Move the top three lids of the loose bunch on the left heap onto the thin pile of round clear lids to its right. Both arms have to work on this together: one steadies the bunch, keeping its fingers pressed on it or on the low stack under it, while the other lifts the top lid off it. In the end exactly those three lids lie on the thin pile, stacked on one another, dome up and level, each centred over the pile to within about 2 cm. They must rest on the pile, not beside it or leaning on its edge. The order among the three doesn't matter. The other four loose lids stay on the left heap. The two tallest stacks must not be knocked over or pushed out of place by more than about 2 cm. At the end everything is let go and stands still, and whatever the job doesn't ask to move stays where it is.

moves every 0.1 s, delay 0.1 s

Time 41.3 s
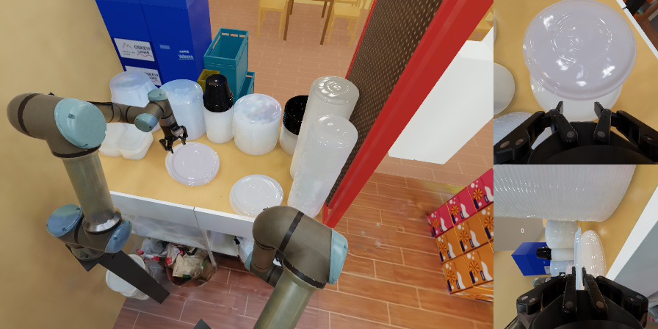C553 R525741371466519592506598482018 L418746458511599490432500427070

R501511500487500495512
R500507501487500495505
R501502498490500496509
R502499493493500497500
R504496490493500498508
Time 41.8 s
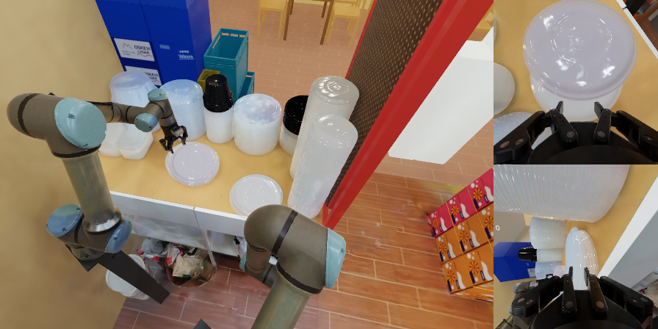C553 R525744370468536588512593466031 L418746458511599490432500427070

R505496489491500497500
R505489489491500496500
R504484489492500496500
R503472493493500497500
R502466495492500497500
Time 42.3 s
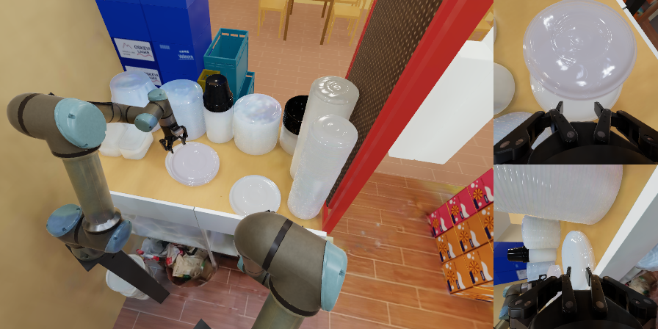C553 R527737366470549582516587454035 L418746458511599490432500427070

R500461502495500498500
R498462507
R498476507
R499488504
hold
